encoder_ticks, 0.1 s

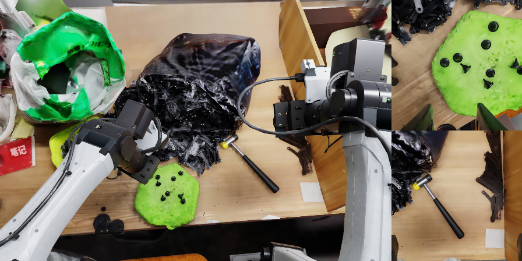R joints -13 78 99 -84 -6 -11, 278 -272 305, 46 -1 -89, -2 -100 0, 98. L joints -25 85 73 -69 1 10, 256 92 147, 12 -9 -99, -58 -81 0, 37. Camera 15 -33 774, 48 -3 -88, -8 -100 -2
1895,2933,3172,1095,1984,1920,98,1758,3020,2873,1267,2065,2159,37

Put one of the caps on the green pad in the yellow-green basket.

1895,2933,3172,1095,1984,1920,98,1724,3038,2817,1333,2061,2145,36
